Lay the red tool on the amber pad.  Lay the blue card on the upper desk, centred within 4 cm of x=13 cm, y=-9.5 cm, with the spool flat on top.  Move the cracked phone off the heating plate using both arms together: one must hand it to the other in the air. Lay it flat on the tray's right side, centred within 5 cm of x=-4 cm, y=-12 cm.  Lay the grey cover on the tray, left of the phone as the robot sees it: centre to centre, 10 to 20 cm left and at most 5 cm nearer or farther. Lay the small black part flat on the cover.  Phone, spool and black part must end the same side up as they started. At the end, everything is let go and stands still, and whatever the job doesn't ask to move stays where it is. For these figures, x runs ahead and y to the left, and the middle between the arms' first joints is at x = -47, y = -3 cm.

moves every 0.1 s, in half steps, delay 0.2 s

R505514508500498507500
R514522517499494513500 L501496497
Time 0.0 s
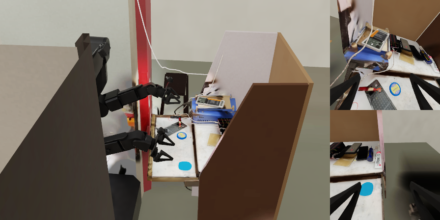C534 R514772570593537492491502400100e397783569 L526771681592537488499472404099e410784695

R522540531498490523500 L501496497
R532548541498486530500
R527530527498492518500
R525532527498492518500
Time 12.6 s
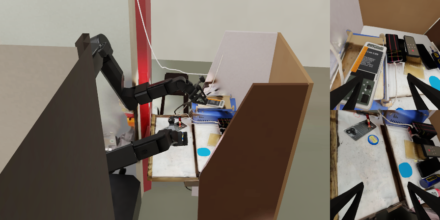C534 R521783601536571561593469481090e442754532 L562769676581557485493484402088e454774700

R497494481493466490505
R500492481493466490505
R498488482493466490505
R498490482492466488500e531424468
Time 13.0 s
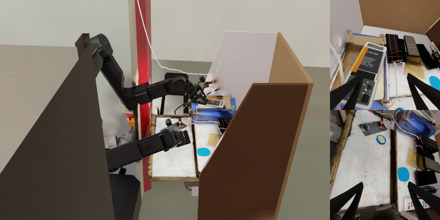C534 R521781597525569567592460506093e447746528 L562769676581557485493484402088e454774700

R495492482492464488500e531420470
R495494477488464489500
R493492486493464490500
R495494489493466490500
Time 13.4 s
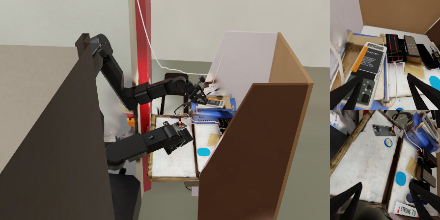C534 R521778594513570570583453530096e453732522 L562769676581557485493484402088e454774700

R495498489494480494500
R498498487494482494500
R497498488495476492500
R498496487496480493500
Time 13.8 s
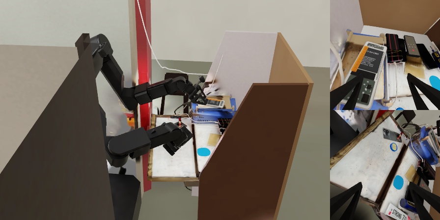C534 R520776592503571571571449548096e457723521 L562769676581557485493484402088e454774700

R498496487496484493500
R500500488494484494500
R500500493496490498500
R505500497
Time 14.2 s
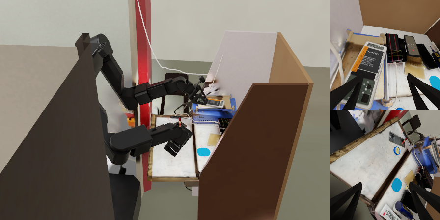C534 R519775590496572569561447559096e459718520 L562769676581557485493484402088e454774700

hold
hold
hold
hold
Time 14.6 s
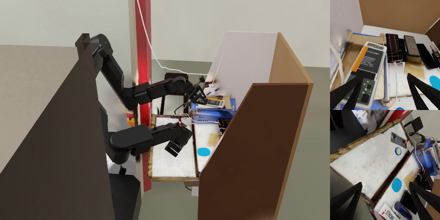C534 R519775589495573568559447561096e460717520 L562769676581557485493484402088e454774700

L502498503e502500499
L507496510504506499500e501500494
L513494523508510497500e502500489
L517494537507508496500e505500482
L517496534507512496500e506500477
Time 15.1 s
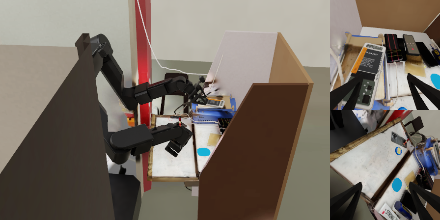C534 R519775589495573568559447561096e460717520 L562769677581557484488489401088e454774700

L516496528505514497500e511498469
L510500520503514498500e512498463
L505506511500514500500e510498465
L503506505497512499500e509498470
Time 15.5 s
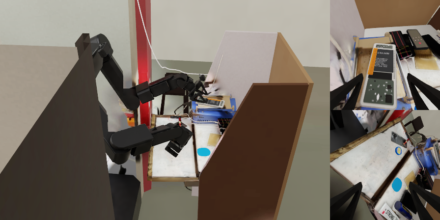C534 R519775589495573568559447561096e460717520 L563771686579558481477499403088e453775698

L506500498497506499500e511498476
L508496490e510498482
L510490482493500497500
L509490480493500497500
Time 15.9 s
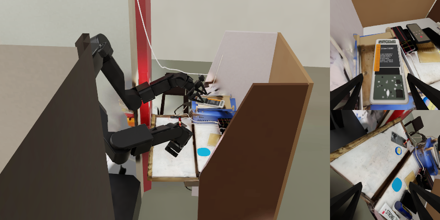C534 R519775589495573568559447561096e460717520 L562773690578559478471502404088e453775695

L510490482494502499500
L508490483
L507490488
L503494493
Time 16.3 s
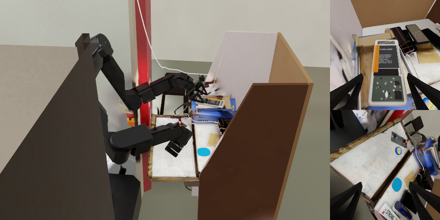C534 R519775589495573568559447561096e460717520 L563773689578558477470501404088e454775694

L502498496
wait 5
L499510498e494502499
L501530497e488506500
L498542497e487508502
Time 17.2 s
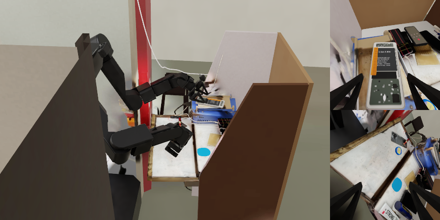C534 R519775589495573568559447561096e460717520 L564772688578558476470500405088e455774694

L493538500e487506502
L489528502
L489520502
L489520502
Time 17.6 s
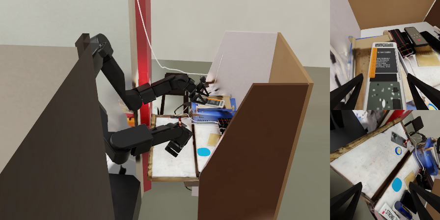C534 R519775589495573568559447561096e460717520 L565775687579556475470500405088e454774693

L489520502
L491520501
L494514502
L498504501
hold
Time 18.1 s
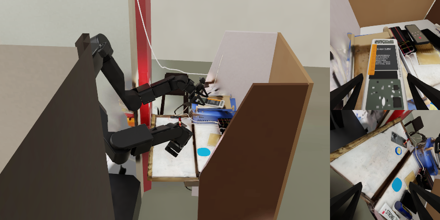C534 R519775589495573568559447561096e460717520 L564777687578557475470500405088e453775694

hold
L498502501500498500460
L498502501500498500460
L499500498500500500460
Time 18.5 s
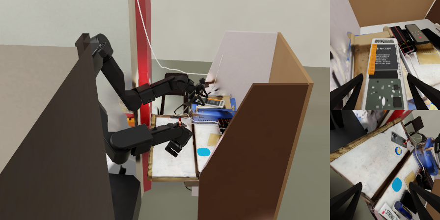C534 R519775589495573568559447561096e460717520 L564777688578557476470500405081e453775694

L499500498500500500460
L499498498500500500460
L499500498500500500460
hold
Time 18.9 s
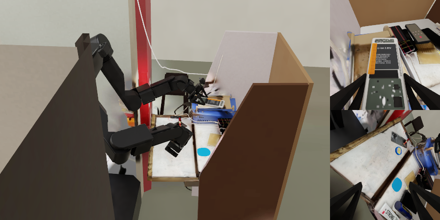C534 R519775589495573568559447561096e460717520 L564777688578558476470500404072e453775693

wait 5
L496484491
L492466481
L480456463
L474452453498502494490
L464460445499502491490e472512480
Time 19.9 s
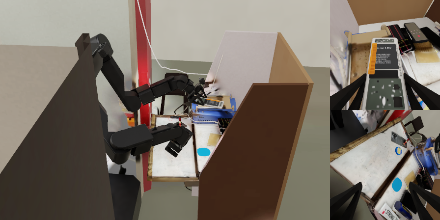C534 R519775589495573568559447561096e460717520 L562776685576560476470499404072e452776691

L461468444500502493490e466514489
L457476445503506493490
L460476442499504491490
L461474440501504490490
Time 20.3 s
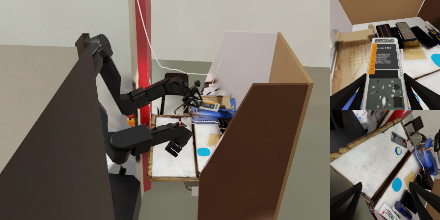C534 R519775589495573568559447561096e460717520 L554774674576560475469499405072e446778686

L459478441502506492490e466512503
L478476467500504493490e484506530
L476482468504508488490
L475488476509506485490
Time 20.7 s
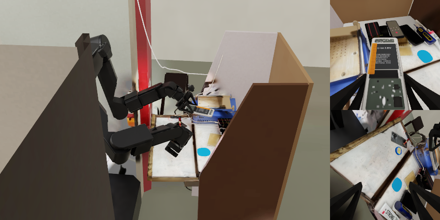C534 R519775589495573568559447561096e460717520 L545775661575559472466498406072e438781681

L462494456509510485490e465510527
L478492469503506491490e486504538
L479490468509512485490
L480492473512512478490
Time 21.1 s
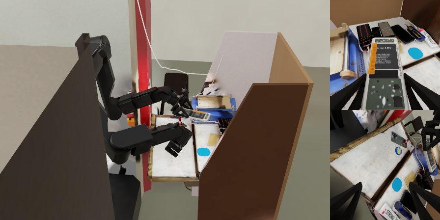C534 R519775589495573568559447561096e460717520 L538776652577556470462502408072e432783683

L467504457511514481490
L464512449511516481490e480502542
L469506449511518476490e488500548
L474508460515520479490
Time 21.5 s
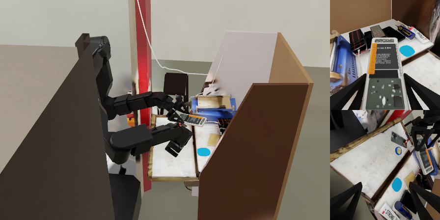C534 R519775589495573568559447561096e460717520 L533778643581548466456512411072e426784686

L474514464512514482490
L473516455513516480490
L470520455511516483490e501498531
L471528459512516485490e503498534
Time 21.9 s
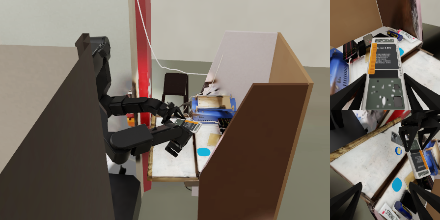C534 R519775589495573568559447561096e460717520 L526780632583538459448526418072e423784691

L472526456515518479490
L474524460511514483490
L474524460511514488490
L482516469510512486490e514498517
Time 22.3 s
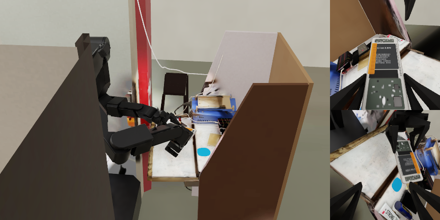C534 R519775589495573568559447561096e460717520 L520783622583530453444538426072e421784693

L484512472507512488490e518496520
L488514482510510489490
L497512492508506490490
L498508494506506491490
